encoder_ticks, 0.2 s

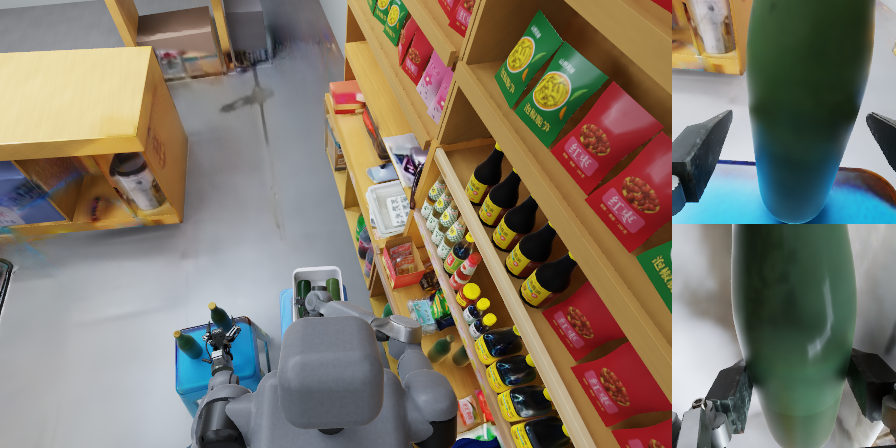R joints -18 86 -50 49 -81 18 -36, 547 97 4, 40 23 -89, -6 97 22, 60. L joints 77 -66 -21 -70 -28 -24 -12, 453 429 65, 93 24 -29, 26 -97 1, 88. Camera -122 7 1573, 56 -3 -82, -3 -100 2
1845,3027,1479,2608,1132,2255,1641,60,2925,1299,1810,1246,1727,1780,1910,88

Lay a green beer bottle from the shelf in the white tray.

1845,3027,1479,2608,1132,2254,1641,75,2925,1299,1810,1246,1727,1780,1910,47
